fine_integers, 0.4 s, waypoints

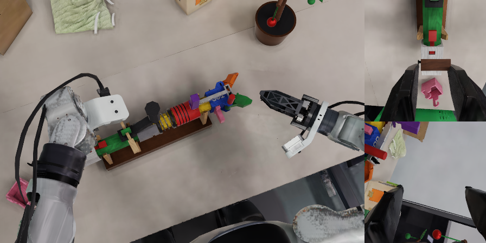R 274 -178 213, 71 70 -9, -17 29 94, 64. L 315 168 183, 1 1 -100, -100 -9 -1, 27. Camera 66 65 940, 28 -10 -96, -33 -94 0
27405,-17761,21342,4368,18560,14681,6362,31500,16754,18305,-23100,21131,37,2740

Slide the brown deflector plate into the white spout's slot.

27364,-17748,21333,4410,18518,14663,6374,31440,16734,17539,-23042,21194,11,2400
